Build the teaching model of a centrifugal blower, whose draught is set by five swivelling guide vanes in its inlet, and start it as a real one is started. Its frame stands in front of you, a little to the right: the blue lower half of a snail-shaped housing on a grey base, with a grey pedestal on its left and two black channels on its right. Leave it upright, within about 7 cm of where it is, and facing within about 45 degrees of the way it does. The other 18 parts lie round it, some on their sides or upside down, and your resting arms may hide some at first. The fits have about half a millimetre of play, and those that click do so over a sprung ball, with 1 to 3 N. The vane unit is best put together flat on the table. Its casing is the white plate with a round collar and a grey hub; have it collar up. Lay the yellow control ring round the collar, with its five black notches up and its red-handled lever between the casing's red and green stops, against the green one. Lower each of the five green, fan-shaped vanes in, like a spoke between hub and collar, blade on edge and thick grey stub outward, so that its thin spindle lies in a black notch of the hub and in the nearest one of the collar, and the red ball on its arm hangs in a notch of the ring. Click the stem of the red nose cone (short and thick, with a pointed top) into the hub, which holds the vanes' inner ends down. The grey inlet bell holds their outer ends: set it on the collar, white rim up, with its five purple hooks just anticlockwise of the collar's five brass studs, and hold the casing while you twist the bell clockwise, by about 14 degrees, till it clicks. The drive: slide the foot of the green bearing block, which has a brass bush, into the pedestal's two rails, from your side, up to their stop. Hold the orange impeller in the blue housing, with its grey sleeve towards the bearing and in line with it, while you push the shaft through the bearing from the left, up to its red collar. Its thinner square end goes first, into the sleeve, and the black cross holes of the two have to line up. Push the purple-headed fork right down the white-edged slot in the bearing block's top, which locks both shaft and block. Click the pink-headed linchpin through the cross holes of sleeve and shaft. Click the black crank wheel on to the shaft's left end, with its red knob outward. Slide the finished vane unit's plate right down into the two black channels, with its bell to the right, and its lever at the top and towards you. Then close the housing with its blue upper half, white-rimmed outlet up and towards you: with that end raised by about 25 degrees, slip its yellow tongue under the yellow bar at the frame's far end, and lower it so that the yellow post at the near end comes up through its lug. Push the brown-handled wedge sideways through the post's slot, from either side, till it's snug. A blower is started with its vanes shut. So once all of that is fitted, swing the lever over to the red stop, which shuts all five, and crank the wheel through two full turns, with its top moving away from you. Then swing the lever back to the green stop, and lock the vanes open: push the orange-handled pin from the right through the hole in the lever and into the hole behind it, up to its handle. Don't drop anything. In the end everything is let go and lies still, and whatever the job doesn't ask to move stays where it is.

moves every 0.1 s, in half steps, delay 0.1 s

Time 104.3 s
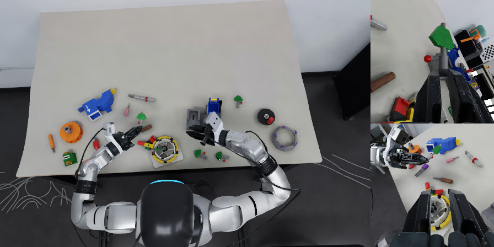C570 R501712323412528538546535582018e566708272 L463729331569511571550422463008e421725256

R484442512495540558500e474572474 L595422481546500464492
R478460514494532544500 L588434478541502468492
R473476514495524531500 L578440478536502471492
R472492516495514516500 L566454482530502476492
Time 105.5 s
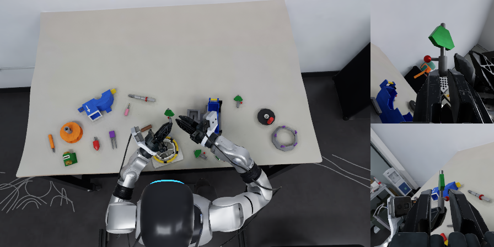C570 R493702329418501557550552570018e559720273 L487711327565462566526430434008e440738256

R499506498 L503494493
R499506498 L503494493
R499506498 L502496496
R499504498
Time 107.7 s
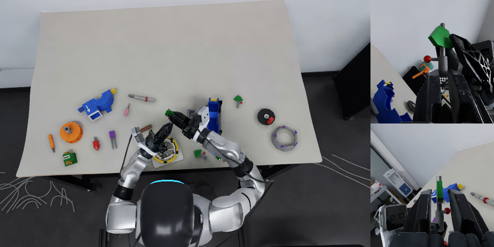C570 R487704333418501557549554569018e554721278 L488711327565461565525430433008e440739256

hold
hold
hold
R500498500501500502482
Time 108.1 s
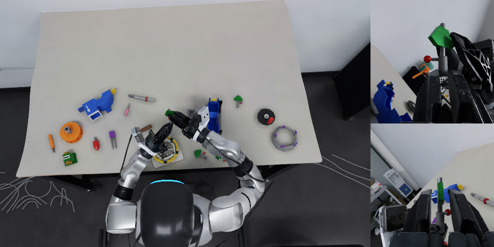C570 R487703333418501557549554569018e554721279 L488711327565461565525430433008e440739256

R500498500501500502482
R500500500500500500493
R500500500500500500495
R500500500500500500495
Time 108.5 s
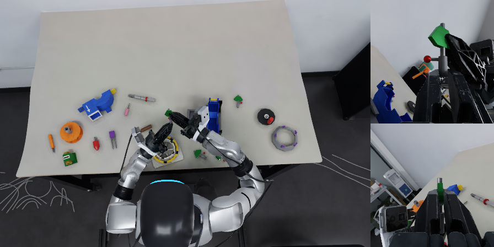C570 R487703333418501558549553569005e554721279 L488710327565461565525430433009e440739256

R500500500500500500495
L500502500500500500514
L500502500500500500513
L500500500500500500510
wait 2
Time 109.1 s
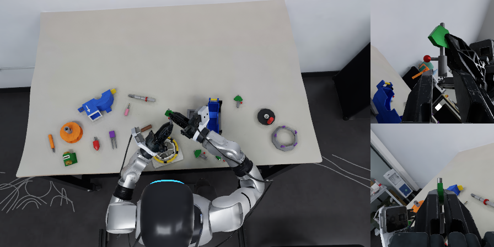C570 R487703333418500558549553569005e554721279 L488710326565461565525430433020e440738255

hold
L493506493
L484512485
L473516473
L465516469504500502500
L465526466509506516500
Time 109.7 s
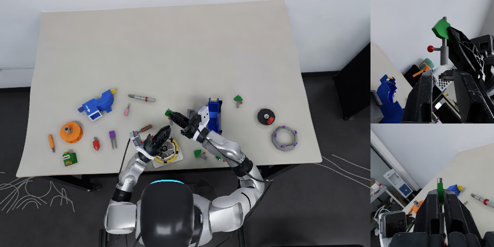C570 R487703333418500558549553569005e554721279 L484714322566462565525430434020e437737251

L465534466514510529500
R498524494497496490495 L471548467518516549500
R496548488498492480495 L472560468521520559500
R495578479497486462495 L473566470522522565500
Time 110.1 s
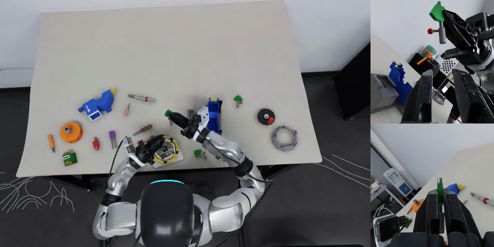C570 R486706332417505556550551570005e554721279 L480722316580474554533444424020e429733248

R493594473496482451495 L472568471524522567500
R493604466495478442495 L470568472525522568500
R490606463493476436495 L467570472525522568500
R492602461494476433495 L471562474523520562500
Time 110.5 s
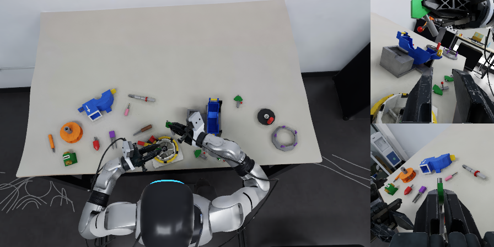C570 R484724326417536543555533577005e555716282 L475735309592506538538473411020e421726249

R496598461494476430495 L474556477521518556500
R500588463494478430495 L477548482517514547500
R502582462491478430495 L479540485515512541500
R500568458491478433495 L485528489511508532500
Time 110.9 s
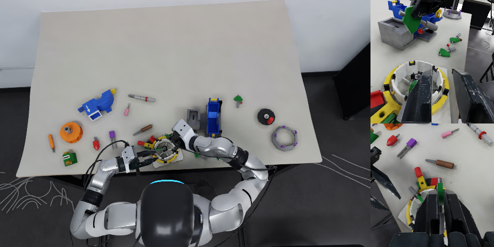C570 R483735321431564532553515584005e552712288 L472743306591527531534490407020e418722249

R502562459489478434495 L487522492510508525500
R504550468492484449495 L489512498506504515500
R507546475492490461495 L490504503503500508500
R508540487495496479495 L491500504
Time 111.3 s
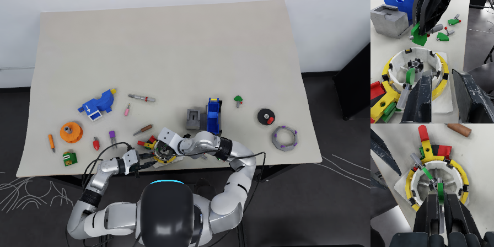C570 R483744315452585523545502589005e544708296 L471746304590534528531496405020e417721249

R504532492496496488495 L491498504
R504524502 L491498504
R502520503 L491498504
R502512503 L494498505
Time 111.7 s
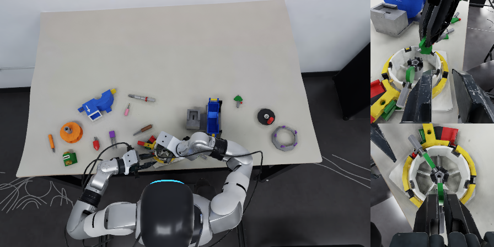C570 R484749314456587521544500590005e542709296 L471746304589535528531497405020e417721249

R500504503 L495498504
hold
hold
hold
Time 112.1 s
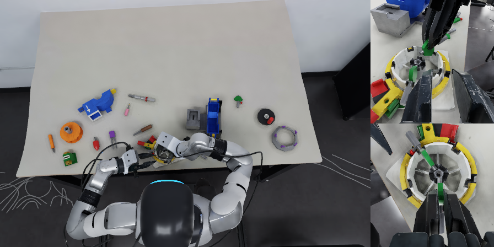C570 R484749314457587521544500590005e542710296 L470745305589535529532497405020e417720249

hold
R498504501
R500510500
R502514499
R502516499
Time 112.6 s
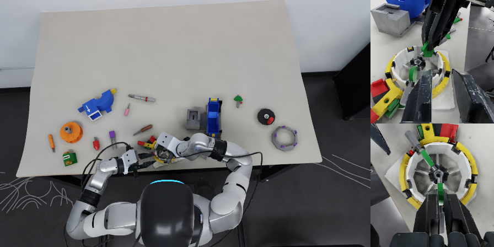C570 R484751314456587522545500589005e542710296 L470745305589535529532497405020e417720249

R500516500
R500516500
R500514500
R500508500
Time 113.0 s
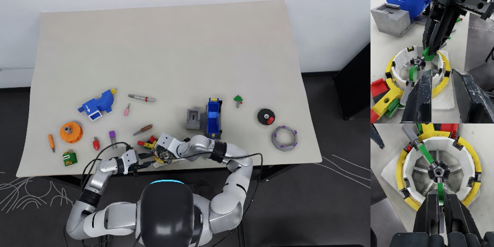C570 R484753314456587521544500590005e542712295 L470745305589535529532497405020e417720249

R500504500
hold
hold
R500502500500500500514
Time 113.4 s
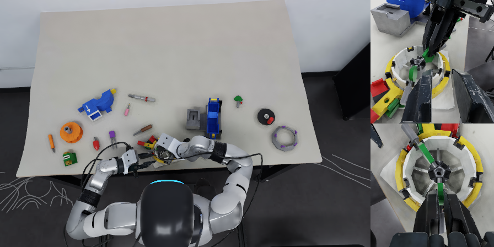C570 R484754314456587522544500590005e542712295 L470745305589535529532497405020e417720249

R502502499500500500508
R502502499500500500505
hold
hold
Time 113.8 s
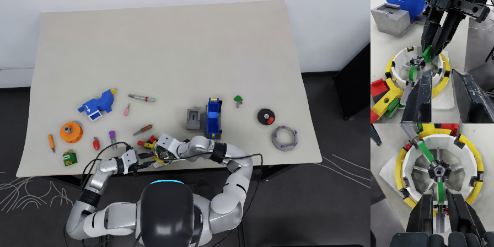C570 R484754314456587522544500590014e543712294 L470745305589535529532497405020e417720249

hold
R511480495 L498492504510502503500
R522462489 L496486505517502507500
R543452481502502506500 L496480508523502511500
R558452481505502511500 L497476507524502510500
R545466484504502509500 L499482506517502507500
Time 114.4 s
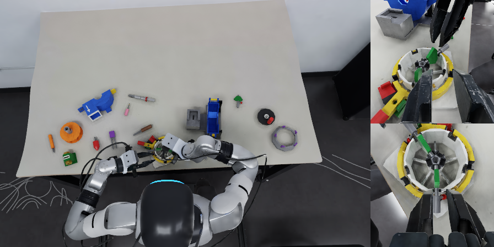C570 R492748313456586525547499588014e549710291 L469743306588536532531507405020e416719248

R543474484507500513500 L499484506516502505500
R553484481506502515500 L498486504516502508500
R571488486512504516500e582476411 L498484504517502507500
R565488490516502518500e573464400 L498484504517502507500
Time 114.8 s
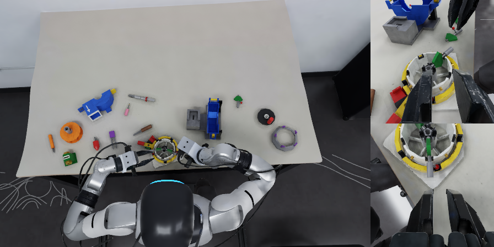C570 R505746308450582527550502587014e563706277 L469740307586537534530518406020e416718248

R565494495517504517500 L497482507517502507500
R563500491516502518500 L497484507519502509500
R532490504516498515500 L498488504514502505500
R529498509515498511500 L500488503514502505500
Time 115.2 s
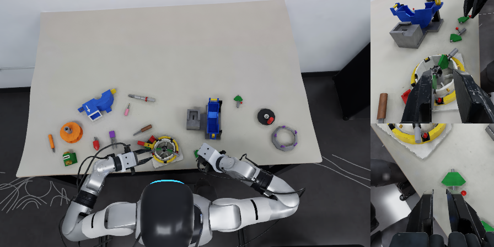C570 R515748305445577532552502585014e571700263 L468738308586537537529526408020e415717248

R530508508513500511500 L500488503512502506500
R543522498507504507500 L500488503512502506500
R535512504510502507500 L498490504511502505500
R525508504506502505500 L498492504510500503500
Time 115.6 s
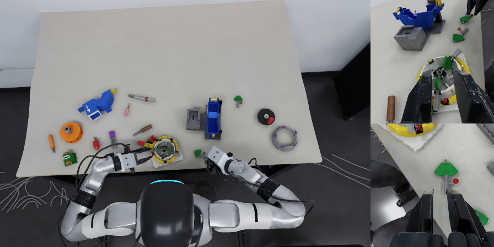C570 R520750305440572536553501585014e572697257 L468736308585537538527531409020e415717247

R516512505505500504500 L500492503511500505500
R509516506 L500492503511500505500
R507522503 L500492503511502505500
R507522500499502498500 L498492504508502504500
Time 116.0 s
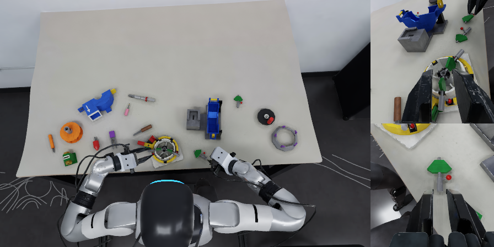C570 R522752306439569538553500585013e572698255 L468735309584536540527536411020e415716247

R507522500 L500492503508502504500
R506522498500502500500 L500492503508502504500
R504518499 L500492503508502504500
R503510498 L500494503507500503500
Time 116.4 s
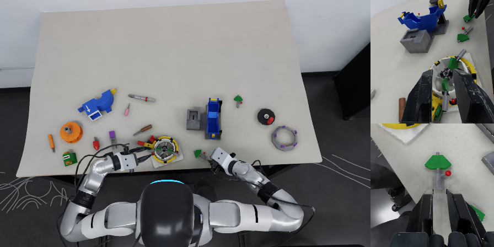C570 R522755307439568540554499584013e572701255 L467734309584537540525539412020e415716247

R505508496
R505506496
R504506495
R502504496
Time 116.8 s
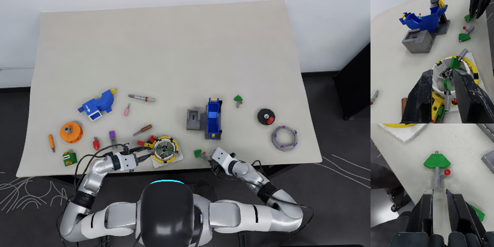C570 R522756307439569539553499584013e572701255 L467734309584536541525541412020e414716247

R502504496
R502502496
hold
hold
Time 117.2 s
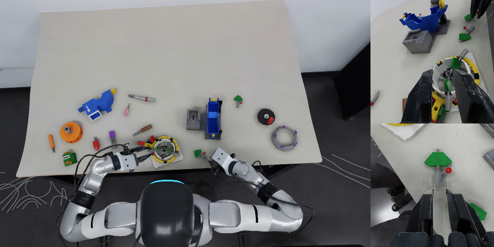C570 R522756306439569539554500584013e572701255 L467734309584536541525542412020e414716247

hold
hold
R492508506501500502517
R485516511501500502517
